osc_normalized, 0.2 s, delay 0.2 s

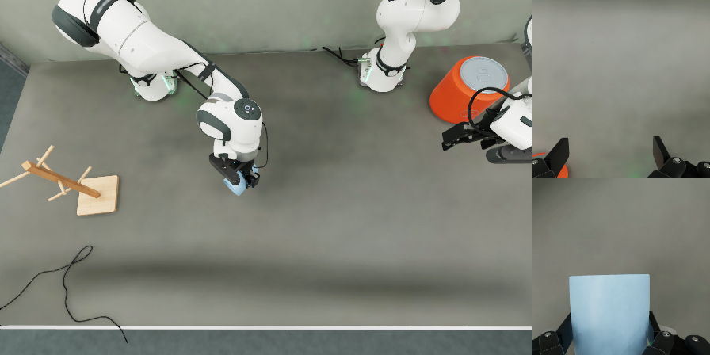R 508 -92 139, 20 -18 -96, -69 -72 -1, 74. L 542 489 440, -5 -2 -100, 0 -100 2, 89. Camera 820 42 1047, -33 -4 -94, 1 100 -5

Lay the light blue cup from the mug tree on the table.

[0.024, 0.088, -0.082, -0.018, -0.015, -0.005, 0.23, 0.000, 0.000, 0.000, 0.000, 0.000, 0.000, -1.00]
